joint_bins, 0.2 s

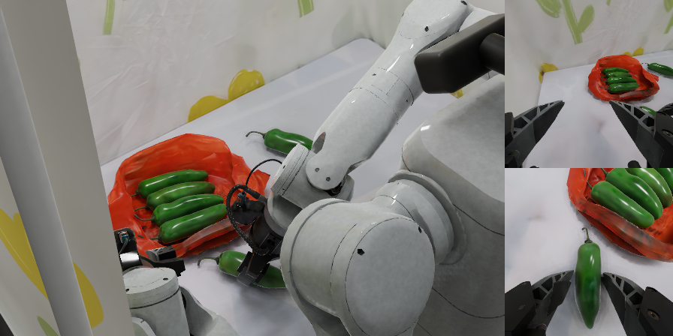R joints -14 -77 -20 -110 132 8 -66, 300 95 26, 31 21 -93, 49 -87 -3, 51. L joints 119 -77 -122 -134 0 48 -46, 358 296 141, 78 -23 -58, -29 -96 -2, 79. Camera -296 558 1035, 55 -43 -71, -61 -79 0

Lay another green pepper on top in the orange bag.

128 128 128 128 129 128 128 153 128 128 128 128 128 128 128 255
